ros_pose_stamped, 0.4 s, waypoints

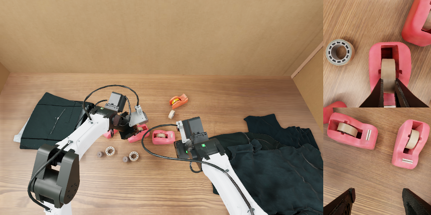R 325 -152 129, 37 12 -92, 29 -96 -1, 57. L 424 53 60, 16 -44 -89, -91 -41 4, 15. Camera 68 -48 889, 49 -1 -87, 0 -100 2
right_pose: {position: {x: 0.3251, y: -0.1520, z: 0.1294}, orientation: {x: -0.970, y: -0.141, z: -0.198, w: 0.033}}
right_gripper: {position: 0.0572}
left_pose: {position: {x: 0.4235, y: 0.0529, z: 0.0603}, orientation: {x: 0.818, y: -0.523, z: 0.188, w: 0.146}}
left_gripper: {position: 0.0150}

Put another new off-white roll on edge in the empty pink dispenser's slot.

right_pose: {position: {x: 0.3251, y: -0.1520, z: 0.1292}, orientation: {x: -0.970, y: -0.141, z: -0.197, w: 0.033}}
right_gripper: {position: 0.0578}
left_pose: {position: {x: 0.4229, y: 0.0522, z: 0.0579}, orientation: {x: 0.819, y: -0.524, z: 0.185, w: 0.147}}
left_gripper: {position: 0.0113}
